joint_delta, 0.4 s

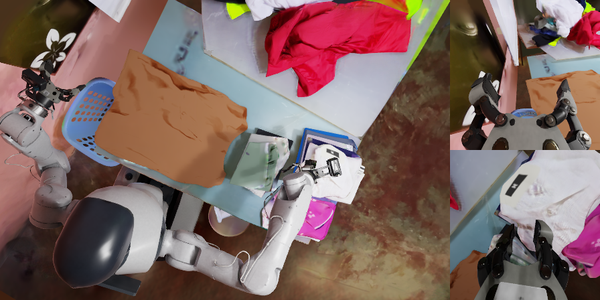R joints -97 35 79 -89 60 40 21, 433 -641 221, 36 -44 -82, -79 -62 -1, 39. L joints 71 -63 -121 -131 35 -10 -76, 454 339 380, 92 -27 -27, -28 -96 -1, 121. Camera 489 -197 1419, -10 -5 -99, 35 -94 2

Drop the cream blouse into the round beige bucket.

R474495510512506498492501
